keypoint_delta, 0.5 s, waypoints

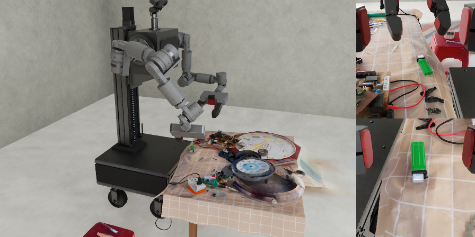R 78 773 1756, 12 57 81, 99 1 -15, 106. L 165 675 1945, -36 17 -92, -92 5 38, 106. Base. Camera 861, 0 34 94, 100 0 0

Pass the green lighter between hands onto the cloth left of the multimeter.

R508529505575502487423500512 L500500500504500499496500501 B500500500
